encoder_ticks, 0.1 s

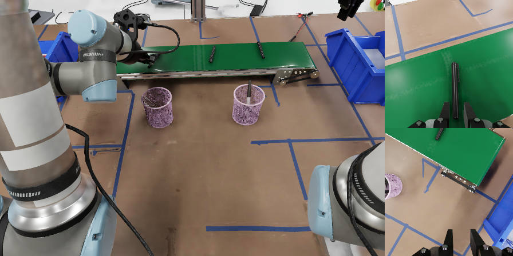R joints 75 -96 103 -100 -87 -45, 480 -355 294, 4 2 -100, 51 -86 0, 23. L joints -89 -111 -132 13 75 17, 581 178 101, 63 -25 -74, -37 -93 0, 19. Camera -123 23 614, 63 1 -78, -1 -100 -3
2901,952,3221,910,1053,1531,23,1032,783,551,2200,2901,2240,19

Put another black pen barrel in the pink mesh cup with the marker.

2901,952,3221,910,1053,1531,22,1028,751,561,2225,2903,2237,19
